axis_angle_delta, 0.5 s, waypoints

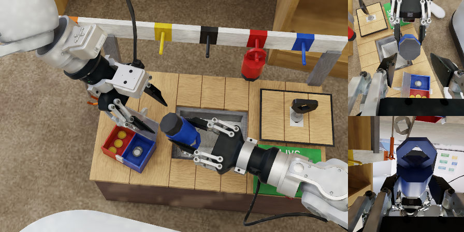R 393 55 391, 20 97 -14, -98 19 -9, 44. L 390 96 443, -6 -62 -78, -97 21 -9, 56. Camera 90 -6 1184, 38 9 -92, 22 -97 0

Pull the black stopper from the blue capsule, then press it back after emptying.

right position: 1.5 -2.1 0.3; rotation: 0.19 0.95 -0.26 35.0; gripper: 0.0
left position: 0.7 1.9 2.6; rotation: -0.25 -0.73 0.64 0.9; gripper: 5.7
